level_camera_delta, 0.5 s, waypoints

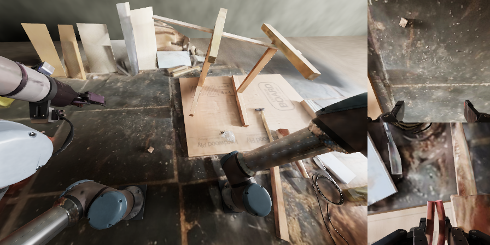R 907 647 266, 0 100 0, -100 0 7, 30. L -363 335 284, -2 89 46, -100 1 -5, 88. Camera 771, 2 86 51, 100 -3 0

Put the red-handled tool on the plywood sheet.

R485498597500409500471
